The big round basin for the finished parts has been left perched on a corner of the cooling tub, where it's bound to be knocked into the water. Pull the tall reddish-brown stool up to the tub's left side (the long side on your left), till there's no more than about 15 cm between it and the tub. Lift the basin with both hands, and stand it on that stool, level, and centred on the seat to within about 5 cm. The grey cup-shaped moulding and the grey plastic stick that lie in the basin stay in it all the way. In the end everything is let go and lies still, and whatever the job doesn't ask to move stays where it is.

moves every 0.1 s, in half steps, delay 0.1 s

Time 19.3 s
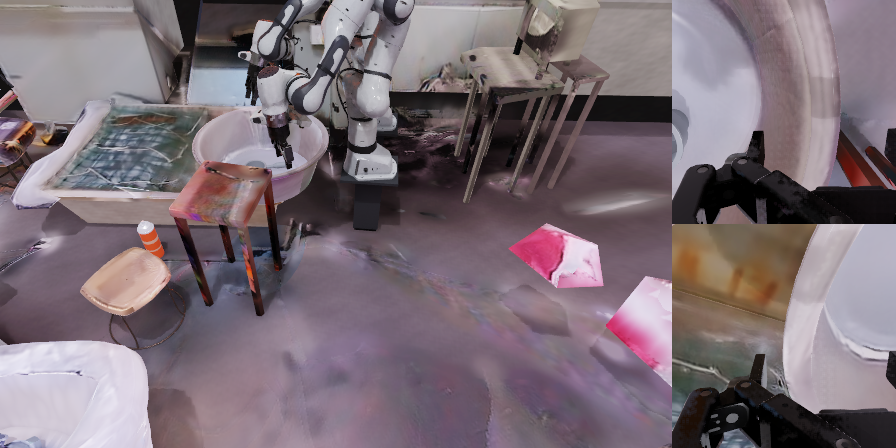C544 R402728680471593476543490410088e511598697 L453727566508600499548496412088e537596611

L500504502
L500504502
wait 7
R498508498 L500508502
R493516497 L500516502
R484534493 L499536504
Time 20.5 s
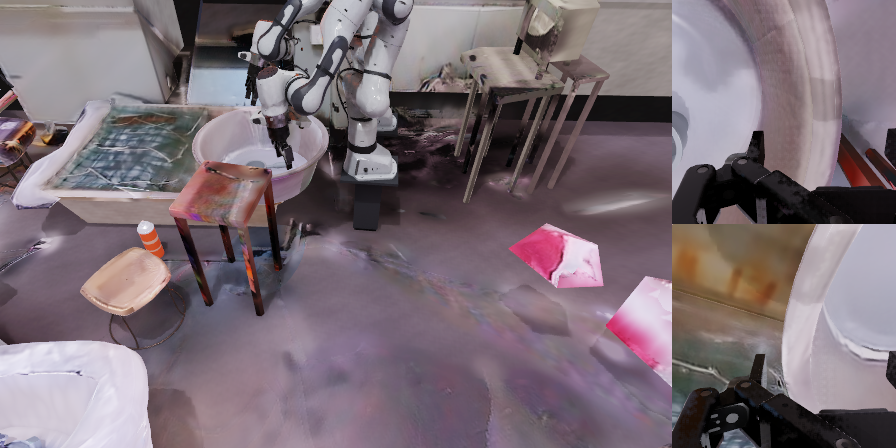C544 R402729680471593476543490410088e510599696 L453728566509600499548495412088e535595610

R477544491 L499550506
R475550489 L499558506
R475546491 L499554506
R482532494500500502460 L498538502500500500460
R487522497500500502460 L498526502500500500460
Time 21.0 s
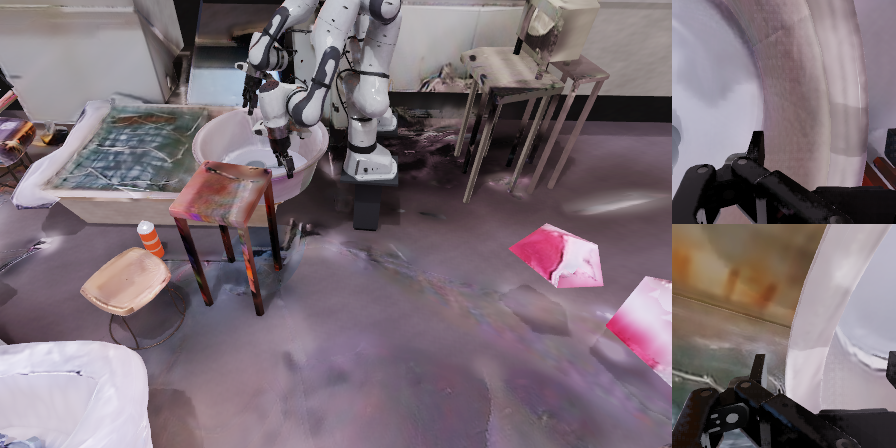C544 R397740677472593476543490410087e500603690 L453740567509600499548495412087e526595606

R496508499500500502460 L498510500500500502460
R498502500500500500460 L500504500500500502460
R498500502500500500460 L500500500500500502460
R498500500500500500460 L500498500500500500460
R500500502500500500460 L500498502500500500460
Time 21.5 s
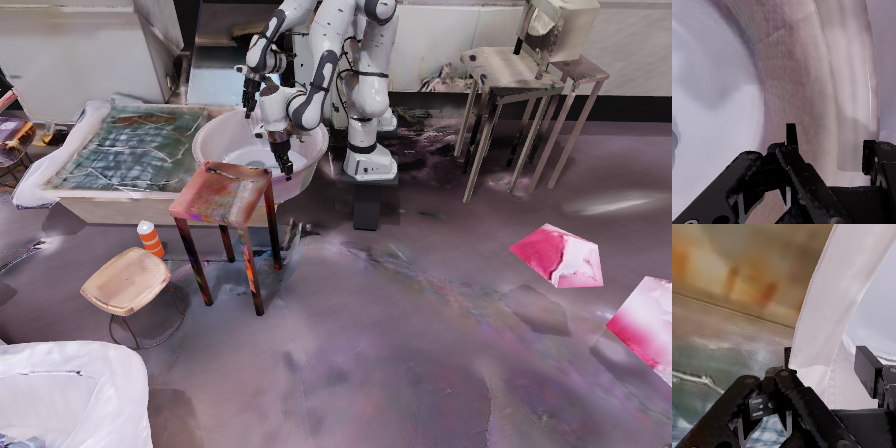C544 R396742677471593476543490410044e497605689 L453742568509600499548495412038e523595605

R500500502500500500461 L500498502500500500467
R500500502500500500470 L497500507500500502475
R500500502500500500479 L499502506500500502475
R499500504502500500482 L499502506500500500475
R500500502502500500482 L499500504
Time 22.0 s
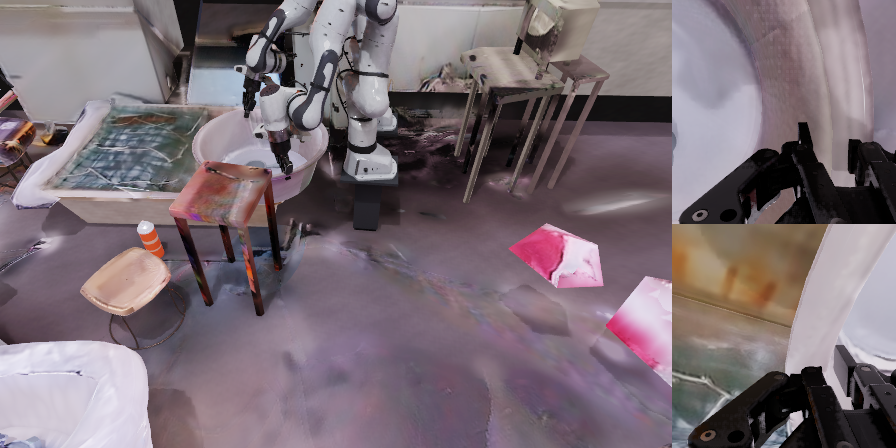C544 R396741677471593476543490410018e498605689 L453742567509600499547495412026e524595605

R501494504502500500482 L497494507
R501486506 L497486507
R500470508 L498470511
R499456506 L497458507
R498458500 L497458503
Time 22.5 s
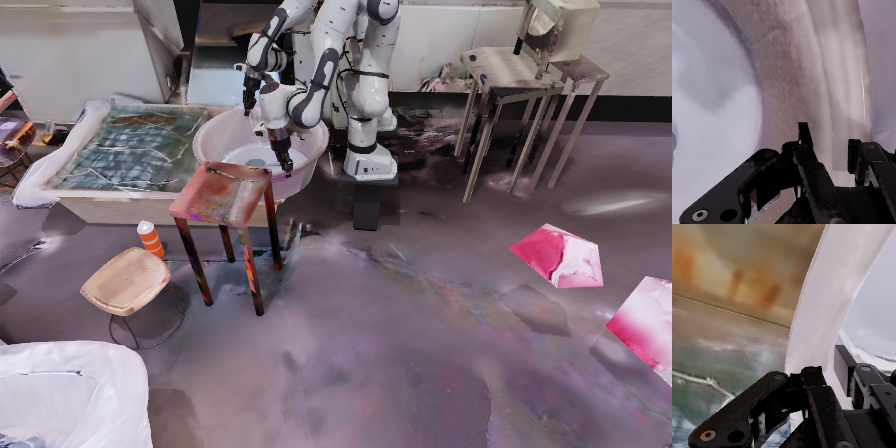C544 R396739679472593477543490410018e499604690 L454740569509600500547495412025e526595606

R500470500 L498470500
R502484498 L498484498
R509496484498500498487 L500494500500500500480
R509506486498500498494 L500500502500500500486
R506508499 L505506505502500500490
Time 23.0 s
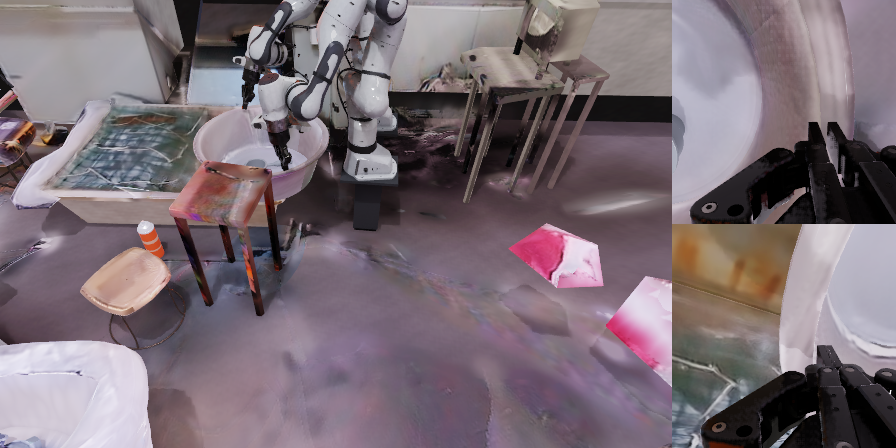C544 R396733679470592476543491410000e503602693 L452734569508600499547495412008e532595609

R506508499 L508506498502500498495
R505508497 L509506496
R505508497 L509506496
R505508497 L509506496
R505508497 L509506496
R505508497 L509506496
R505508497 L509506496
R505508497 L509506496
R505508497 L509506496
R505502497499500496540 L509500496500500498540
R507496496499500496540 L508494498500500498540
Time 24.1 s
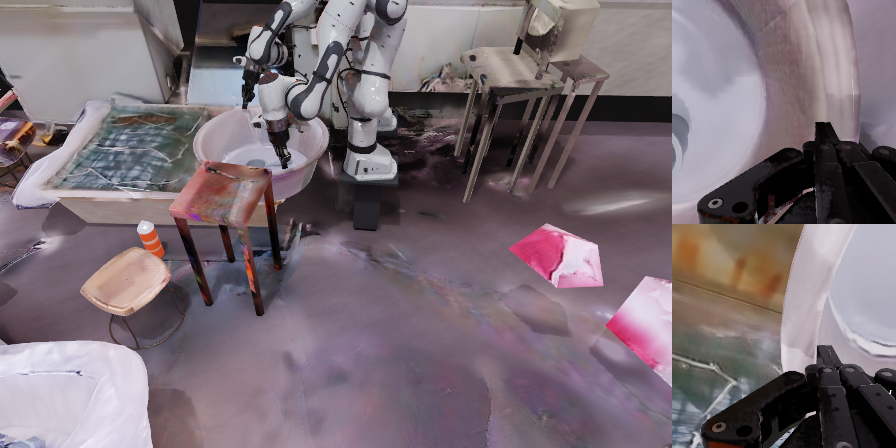C544 R395733679470592476543491410001e503602693 L452734570508600500547496412002e532595609

R505492497500500498540 L508490498500500498540
R502488502500502500540 L503488497500500500540
R502490500500502500540 L503492497500500500540
R502492498500500500540 L503496497500500500540
R500502498500500500540 L503506497500500500540
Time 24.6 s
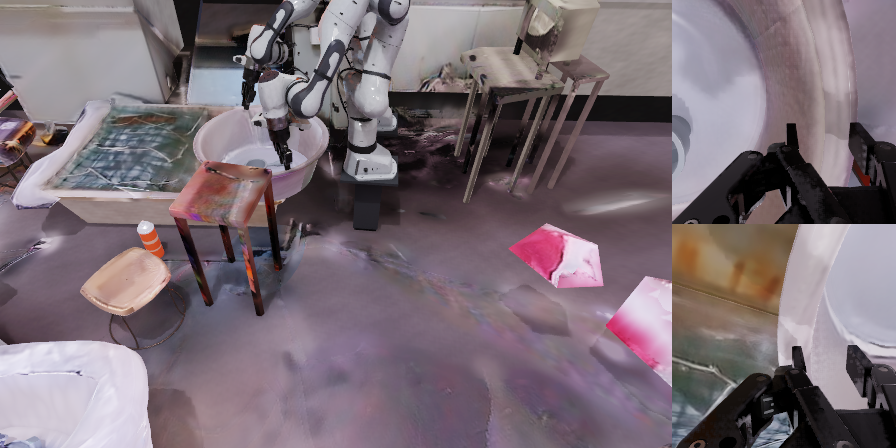C544 R396732679471593477543491410041e504601693 L453732571508600500547496412048e534595609

R500508498498500500540 L502514498500500500536
R498526498498502500533 L499530496500500500526
R495536497498502500525 L499542496500500500516
R495540495500500500516 L500546498500500500506
R495538495498500502507 L500544498
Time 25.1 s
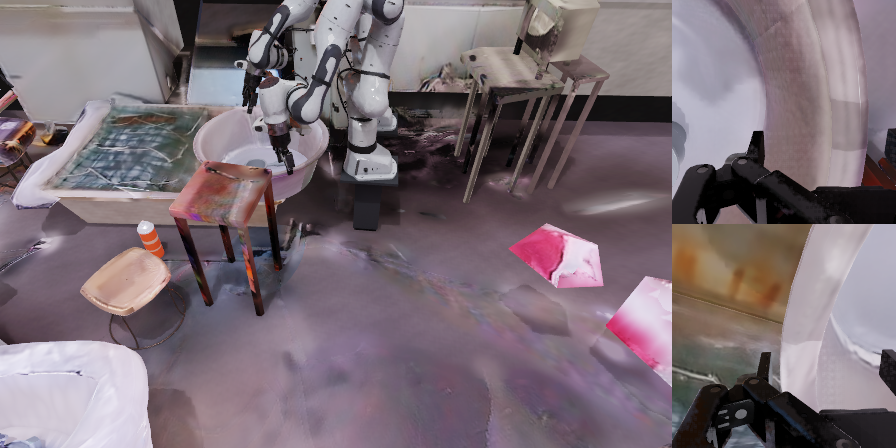C544 R397739679472593477543490410084e500603691 L453739571509600500547496412088e529595607

R495524497498500502460 L497530497498500500460
R495516497498500502460 L499522496498500500460
R493502495498500500460 L499508496500500500460
R495498497498502500460 L501502496500500500460
R496496499500502500460 L499500494500500500460
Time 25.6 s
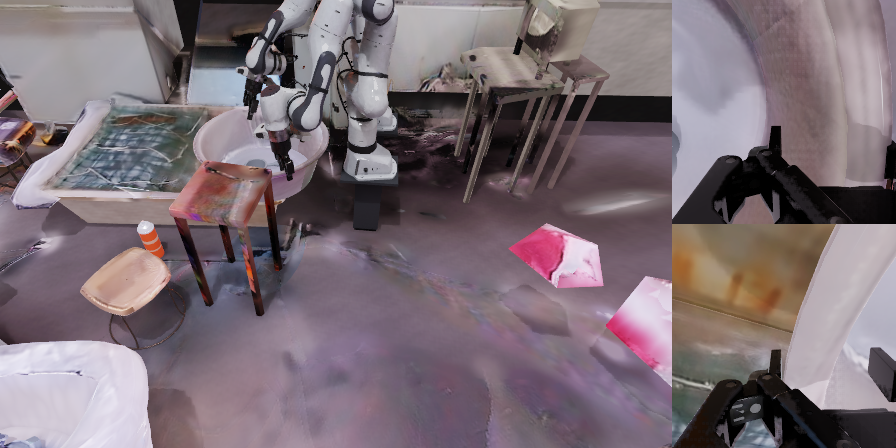C544 R397744679471593476543490410062e496606690 L453745572509600500548496412059e522595605

R497494495500500500460 L501500496500500500460
R497494497500500500460 L501500496500500500460
R497494497498500500461 L501500496500500500467
R498496498498500500470 L500500500500500500473
R498498498498500500479 L500500500500500500473
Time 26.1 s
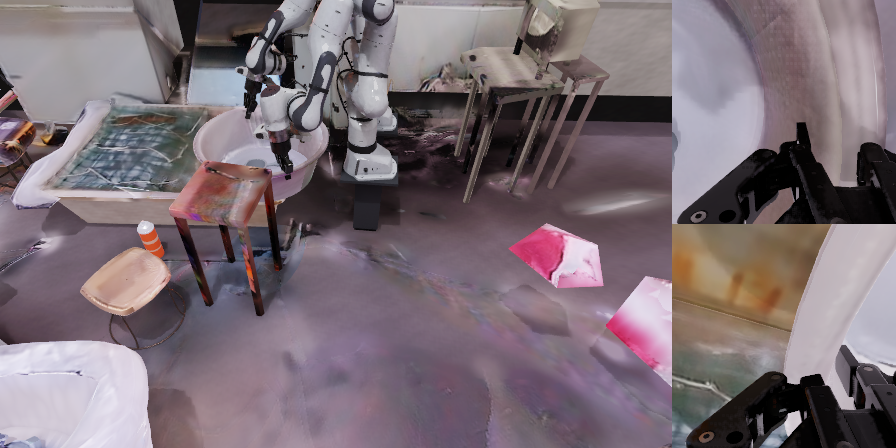C544 R397744679472593476543490410020e496606690 L453744571508600500548496412028e522595605

R498498500500500502481 L500500500500500500473
R498498500500500502481
R498498500500500502481
hold
R498494500 L500496500
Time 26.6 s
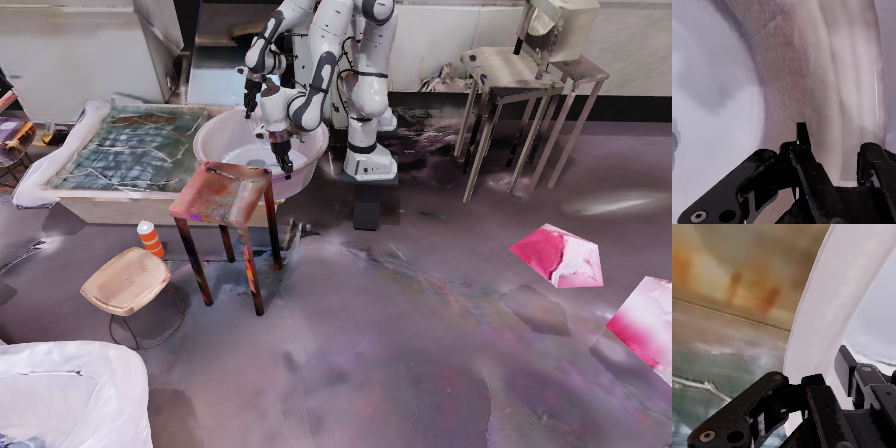C544 R397744679472593476543490410019e496605690 L453744571508600500548496412028e522595605

R498490500 L500492500
R498480500 L500482500
R498470498 L500470500
R498464498 L500464498
R500466498 L502464498
R502476498 L502474498
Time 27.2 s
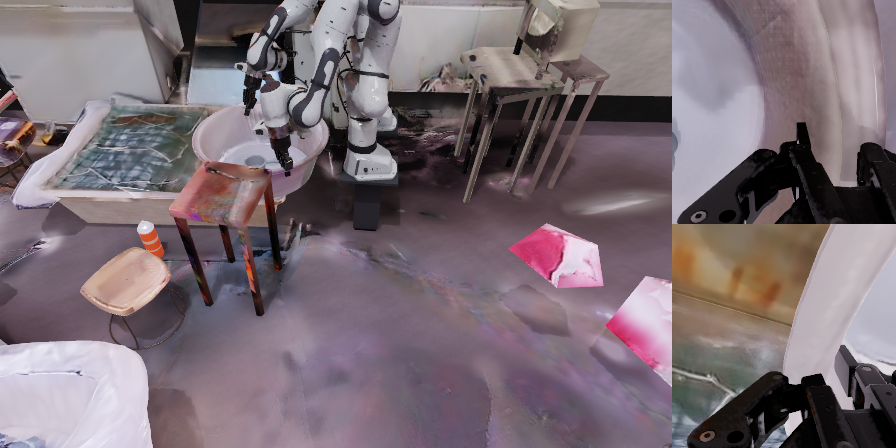C544 R396739679471593476543490410020e499604691 L453740571508600500548496412028e526595606

R502482498 L500480498
R502490498 L499488496
R500494498 L499492496
R500494498 L499492496
R500494498 L499492496
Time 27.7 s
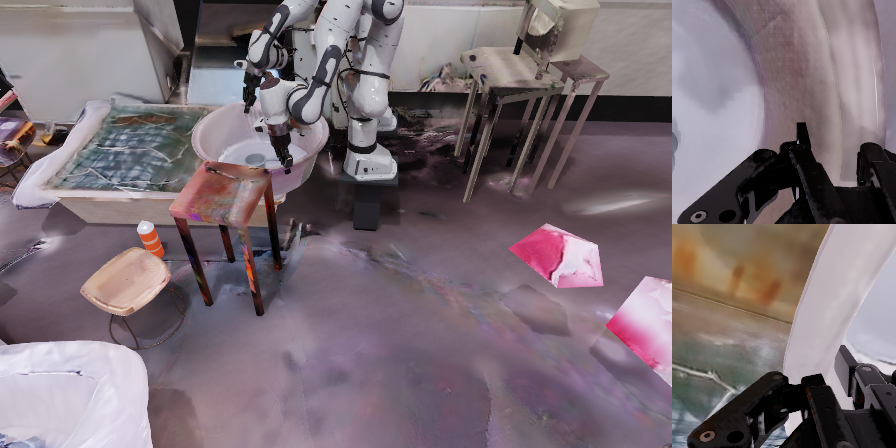C544 R397737679471593476543490410020e501603692 L453738571508600500548496412028e529595607

R500494498 L499492496
R500494498 L499492496
R500496498 L500494498
hold
hold
hold
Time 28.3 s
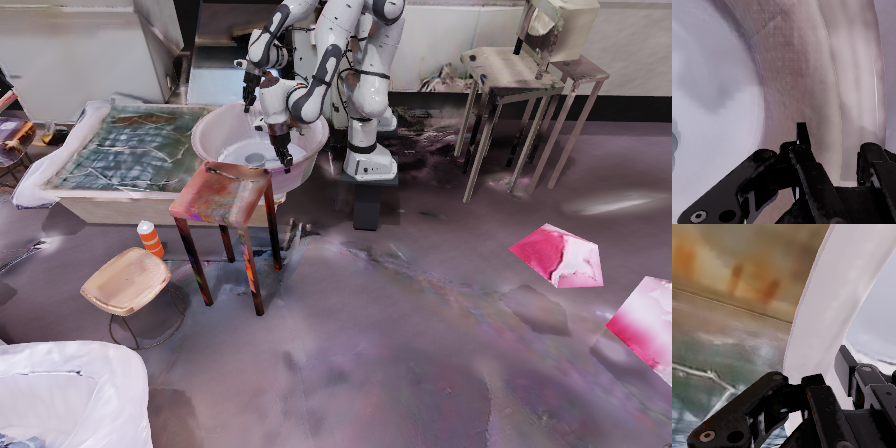C544 R397736679471593476543490410020e502602692 L453737571508600500548496412028e530595607

R500492500 L500492500
R500484502 L498484500
R499462506 L497462505
R498446511 L496446509
R494420512 L492420512
R492406512 L490406510
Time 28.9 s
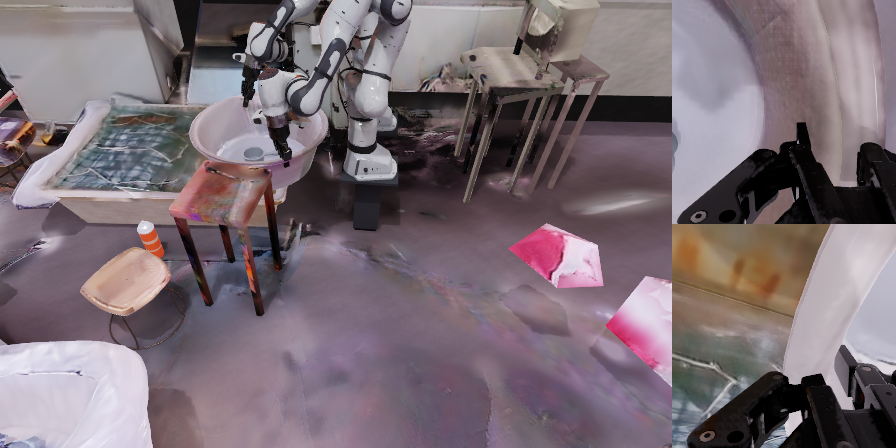C544 R396728680471592476543490410020e507600695 L452729572508600500548496412028e538596610

R487392505 L484392503
R482386500 L480384500
R475384491 L475382491
R475386487 L474384485
R476388475 L475388473
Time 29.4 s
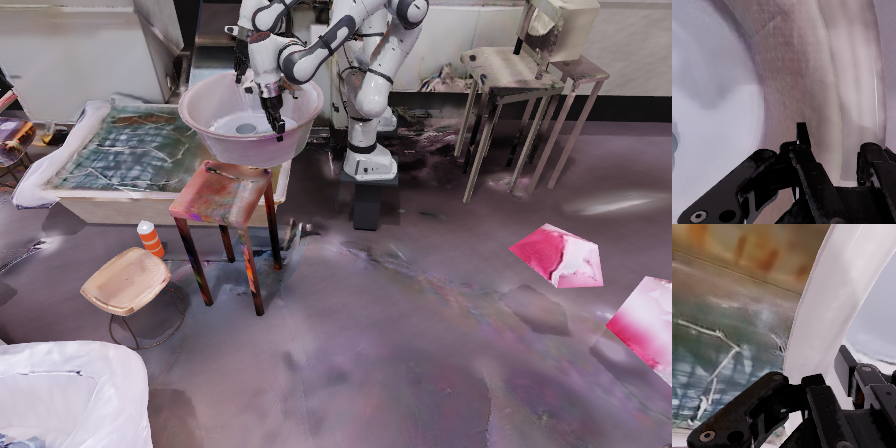C544 R391699680470592475543490410019e520596702 L448700572508600499547496412028e550599613

R476390466 L474390465
R475394452 L473394451
R475400444 L472400441
R477414425 L472414422
R477424413 L474422410
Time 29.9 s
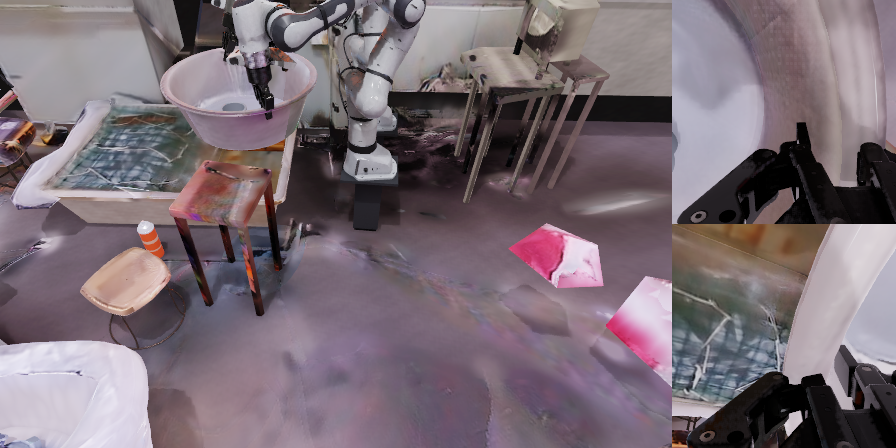C544 R386672668470592475543490410019e522596702 L442673560508600500548496412028e546597611

R477442398 L475442395
R478452394 L476452391
R483468389 L481468385
R487476386 L484476381
R490490383 L487490378
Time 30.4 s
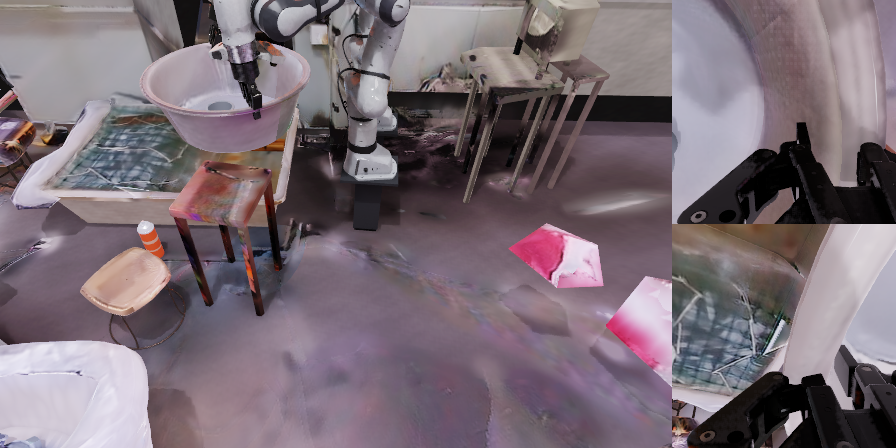C544 R382659641471592475543490410019e515598695 L439660533508600500548496412028e530595604

R492498383 L487498378
R494506382 L491508379
R496510382 L493512379
R499516384 L493516379
R499518384 L493520379
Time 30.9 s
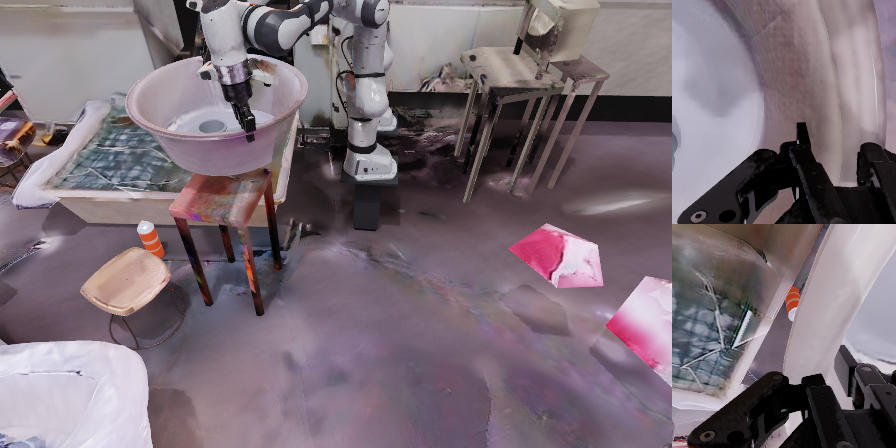C544 R382660610471593476543490410019e506602684 L439661503509600500548496413028e511598593

R499522384 L493522379
R499522384 L495524378
R498522392 L495522386
R496520400 L491520395e451562417
R493520422 L488520417e467556427
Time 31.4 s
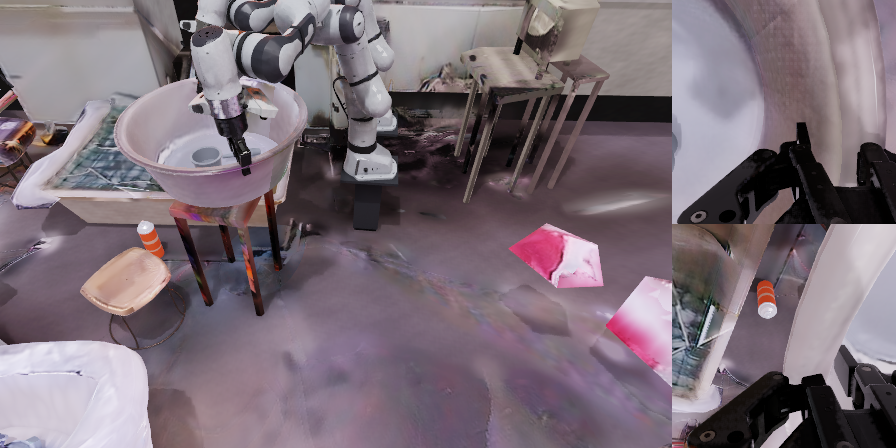C544 R383666581471593476543490410019e497610672 L439667474509600500548496412028e493609578

R493520434 L491520430
R493522461 L490522457
R493522477 L488522472
R498520490 L493518485
R499516496 L494516491
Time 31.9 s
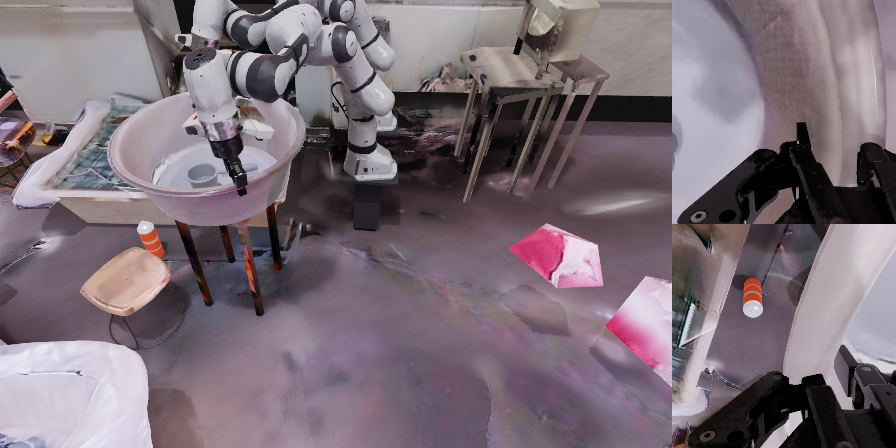C544 R382671569471593476543490410019e492618664 L438672462509600501548496412028e488618566

R498516498 L494514493
R498516500 L495516495
R498510500 L495510495
R498506500 L495504495
L495500495
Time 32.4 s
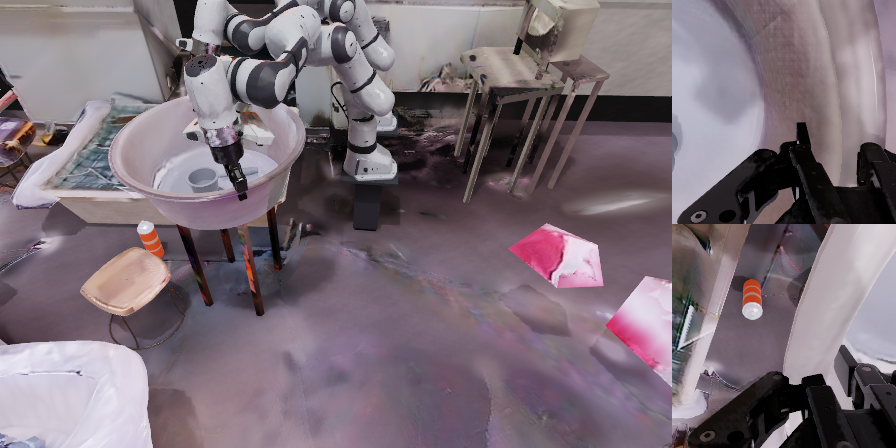C544 R382674569471593476543490410019e491618664 L438675461509600501548496412028e488619566

L495500495
L495502495
L495502495
L497502495
L497500497
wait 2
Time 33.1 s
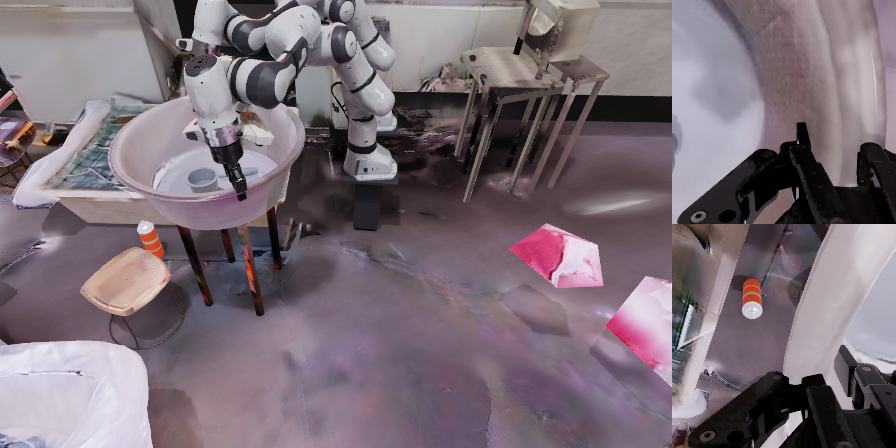C544 R381674569471592476543490410019e491618664 L438675461509600500548496412028e488619566

hold
R500502500502500500540 L500500498498500500540
R500502502502500500540 L500502498500500500540
R500502502502500500540 L500502500500500500540
R503506497497502497540 L506510509506502499540
R502510498498500498540 L502508502502502500540
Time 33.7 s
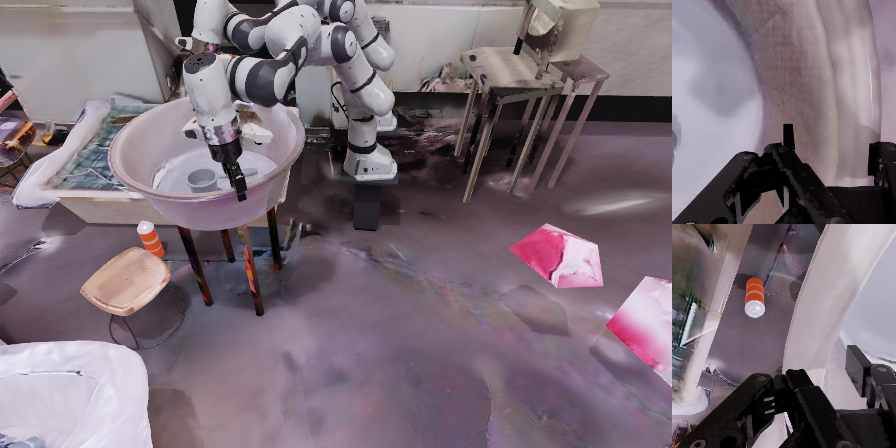C544 R381674569471593477543491410040e491618664 L438674460509600499548495412052e488618566

R500504498498500500540 L500504502500500500531
R502492502500500500534 L501494504500500500521
R505484503500500498525 L505484503500500500512
R508462507500500500517 L513460503
R508448510500500500508 L517444504
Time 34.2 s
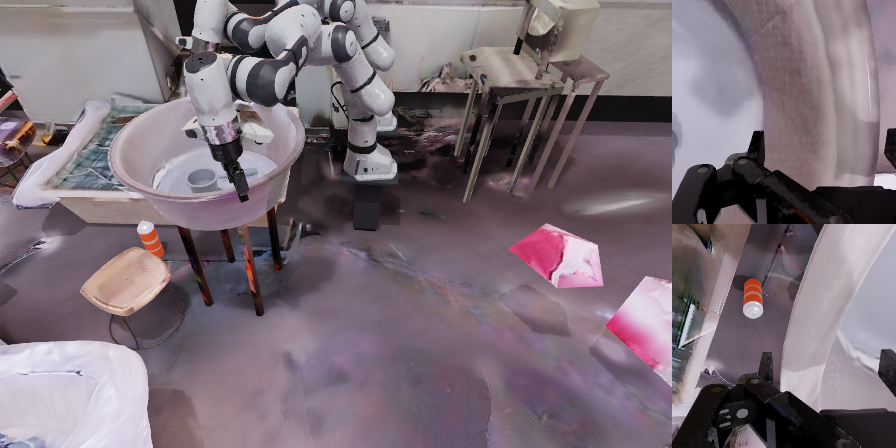C544 R382672569471593476543490410083e492618664 L438673460508600499548495412088e488618567

R516438517 L521434512
R521436522 L522434518
R536442533 L528440541
R550446542 L532444560
R560454548 L533454577
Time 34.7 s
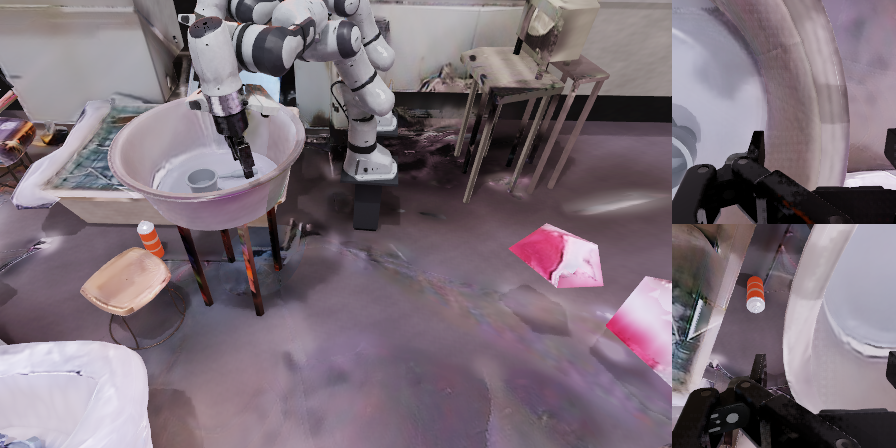C544 R388656575471593476543490410088e497612669 L443657466508600499547495412088e492614569

R558458549 L531460575
R541476536 L524478552
R526486523 L516486533
R510498506 L507498511
L501502504
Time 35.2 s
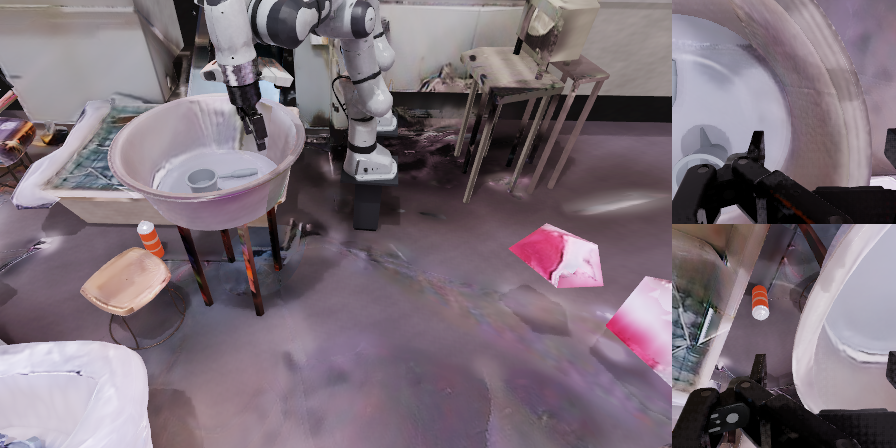C544 R399648583471593476543490410088e507603678 L449649480508600499547496412088e501604582

hold
hold
hold
hold
hold
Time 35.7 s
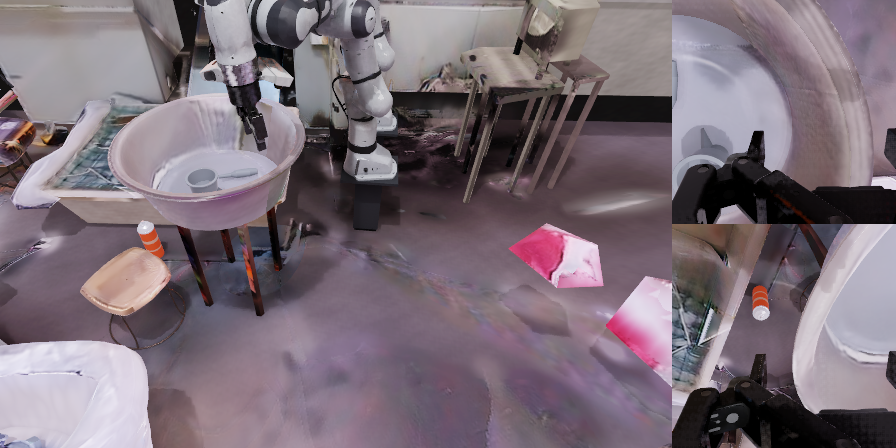C544 R399648583471593476543490410088e508603678 L449649480508600499547495412088e501604582

hold
hold
hold
hold
hold
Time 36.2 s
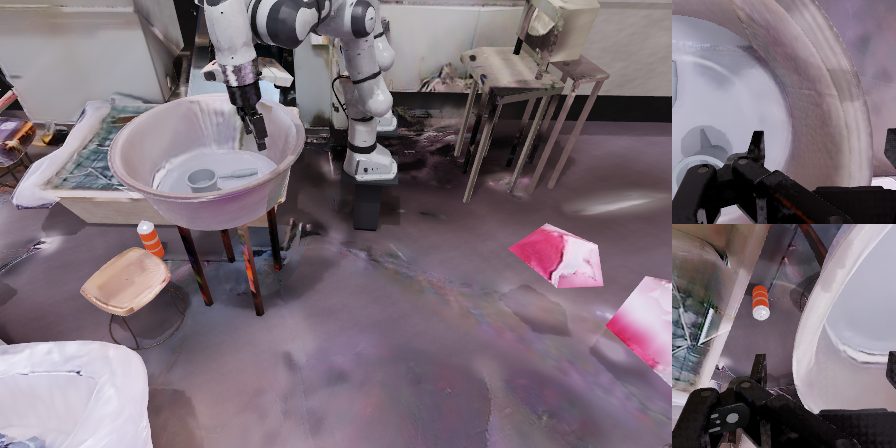C544 R399648583471593476543490410088e508603678 L449649480509600499547495412088e501604582

hold
hold
hold
hold
hold
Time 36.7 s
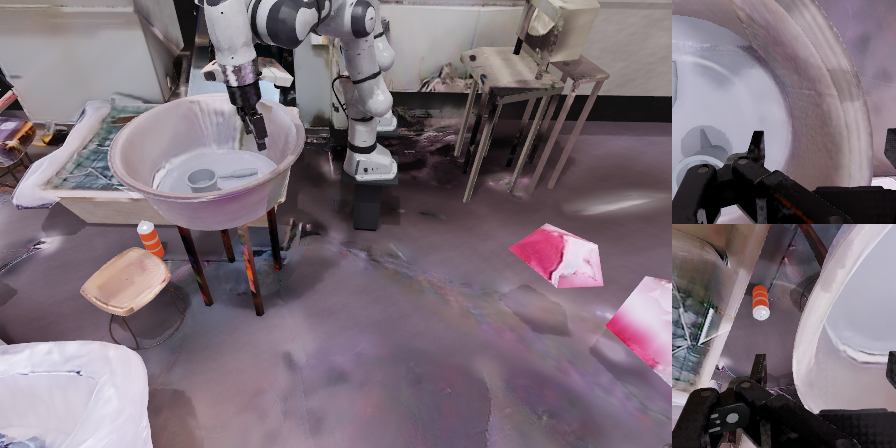C544 R399648583471593476543490410088e508603678 L449649480509600499547495412088e501604582

done
